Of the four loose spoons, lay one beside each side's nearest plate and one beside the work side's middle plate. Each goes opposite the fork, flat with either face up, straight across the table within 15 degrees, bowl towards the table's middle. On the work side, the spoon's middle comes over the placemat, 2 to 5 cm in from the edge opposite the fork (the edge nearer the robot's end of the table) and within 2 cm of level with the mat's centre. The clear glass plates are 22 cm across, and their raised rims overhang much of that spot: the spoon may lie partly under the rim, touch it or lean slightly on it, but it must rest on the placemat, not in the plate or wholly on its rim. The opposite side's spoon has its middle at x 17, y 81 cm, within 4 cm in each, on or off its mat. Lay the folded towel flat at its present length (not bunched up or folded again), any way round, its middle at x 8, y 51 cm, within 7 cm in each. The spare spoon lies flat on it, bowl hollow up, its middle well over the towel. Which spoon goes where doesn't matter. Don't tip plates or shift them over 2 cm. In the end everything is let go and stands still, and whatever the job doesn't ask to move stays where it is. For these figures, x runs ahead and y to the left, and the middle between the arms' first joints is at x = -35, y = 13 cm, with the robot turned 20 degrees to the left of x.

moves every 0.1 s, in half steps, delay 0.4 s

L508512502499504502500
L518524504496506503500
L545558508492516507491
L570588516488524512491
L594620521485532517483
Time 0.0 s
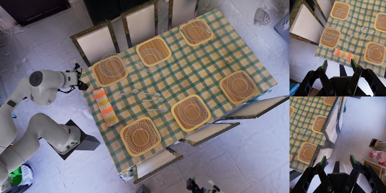C574 R575755206531588537576501435087e465712103 L409760351529589534575501433088e324712230

L609640526481536520492
L617652530481540522484
L618654533480540523492
L618650537480540523485
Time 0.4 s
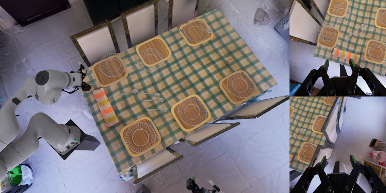C574 R575755206531588537576501435087e465712103 L415770352528592528569501428078e328705238

L619646540482538523493
L618646542482536523486
L616650541485536522492
L611654541487534523486
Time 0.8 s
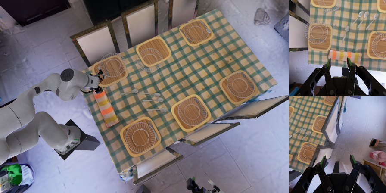C574 R575755206531588537576501435087e465712103 L430793353520597516555502416062e342691260

L608658539490534522493
L599660535491530518489
L592660531492528516500
L572636526493520510495
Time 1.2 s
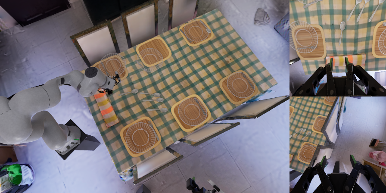C574 R575755206531588537576501435087e465712103 L444815356510599506540501408048e366687283

L554610522496514505500
L536564517497510501500
L523526511499506497500
L518498509
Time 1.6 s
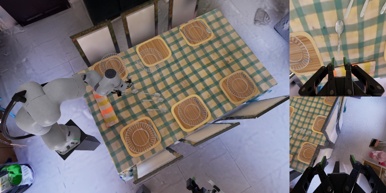C574 R575755206531588537576501435087e465712103 L455838359500600501527501404037e388694299

L515486505
L513486504
L511488501
L509488500
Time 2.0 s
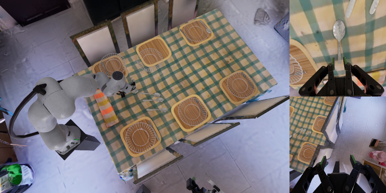C574 R575755206531588537576501435087e465712103 L457848361498600500525501403036e398700306

L505490498
L503492499
L499496497
hold
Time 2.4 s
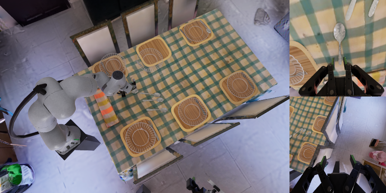C574 R575755206531588537576501435087e465712103 L459847362499600500524500403036e398700306

L496502498
L495502497
L495502497
L495502497
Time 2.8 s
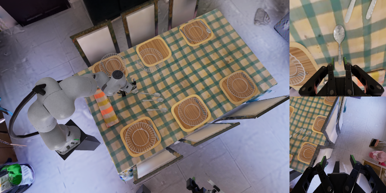C574 R575755206531588537576501435087e465712103 L460846362500600500524500403036e397700305

L495502497
L495502497
L496502498
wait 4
L498506499
L496510498500502500500
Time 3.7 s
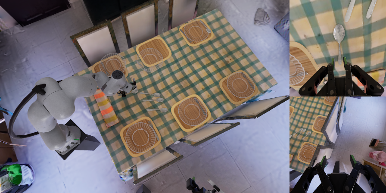C574 R575755206531588537576501435087e465712103 L459847361500600500524500403036e397700305

L496516498
L497520501
L499520502
L502524505
L505528507
L507528508
L508532506
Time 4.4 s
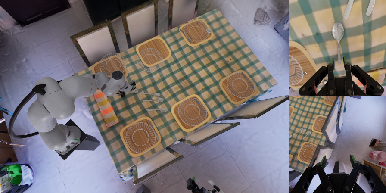C574 R575755206531588537576501435087e465712103 L458848360499600499523499403036e397700306

L510532507
L509532509
L509532509
L508532511
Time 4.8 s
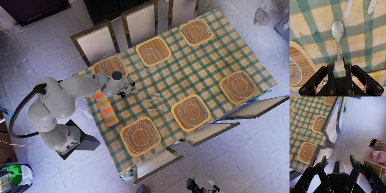C574 R575755206531588537576501435087e465712103 L457849360499600499523499403036e398700306

L511530510
L511530510
L511534510
L509538509
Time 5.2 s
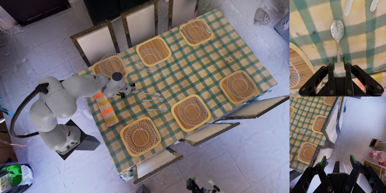C574 R575755206531588537576501435087e465712103 L457852360499600499523499403036e399701307

L500500500
hold
hold
hold
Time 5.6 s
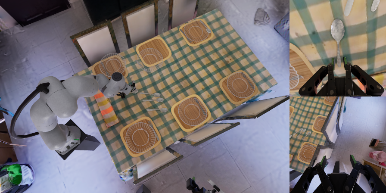C574 R575755206531588537576501435087e465712103 L458852360500600499523499403036e400702307

L500500500500500500464
L500498500500500500464
L500498500500500500465
L499500497500500500481
L498500499500500500488
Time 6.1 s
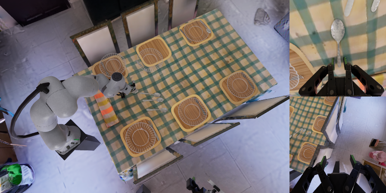C574 R575755206531588537576501435087e465712103 L458852360500600500523500403035e400702308

L498500499500500500488
L498484499500500500488
L498468499
L503428517500510500490
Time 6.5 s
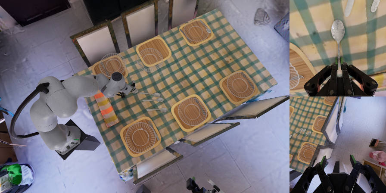C574 R575755206531588537576501435087e465712103 L458852360500600500523500403012e399701307

L506392534500522500490
L513398579500546500490
L518418618502564501490
L524456647502576501490
L529488661503582504490
L535512666502586505490
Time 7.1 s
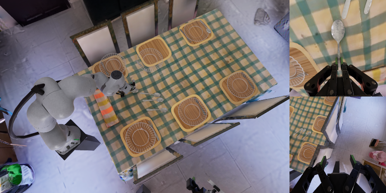C574 R575755206531588537576501435087e465712103 L458842362501600499513499401012e395699306

L540524669504588506490
L541528671504588506490
L543526672504588506490
L541522678504588506490
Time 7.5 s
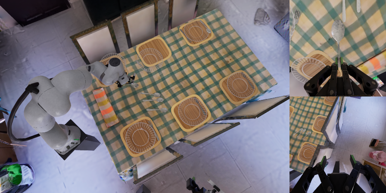C574 R575755206531588537576501435087e465712103 L459833381503600499473499404012e393700310

L541520682504586506490
L540520693503578504490
L541522704503570504490
L536558678505546504490
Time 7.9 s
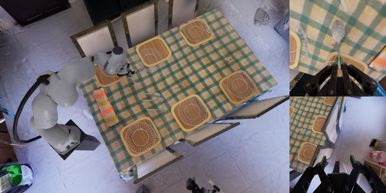C574 R575755206531588537576501435087e465712103 L463834402502600498433500426012e396710323

L530596648505526504490
L524608598504510506490
L517602562504504506490
L512574539504502506490
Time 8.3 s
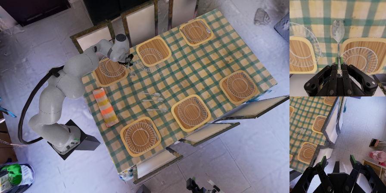C574 R575755206531588537576501435087e465712103 L467834425502600498410501456012e399725335

L506548529505502507490
L503524526506502505490
L499512524505502507490
L498510521505500507490
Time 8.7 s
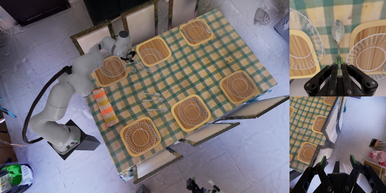C574 R575755206531588537576501435087e465712103 L469848434502600497409501459012e402741343

L497512521505500507490
L498514519505500507490
L496516518505500507490
L500512518506500505490
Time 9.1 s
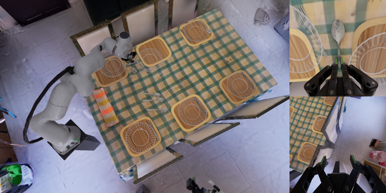C574 R575755206531588537576501435087e465712103 L470849435503600497408501460012e403745344

L504506515505498503490
L507496512
L505494509
L503494504
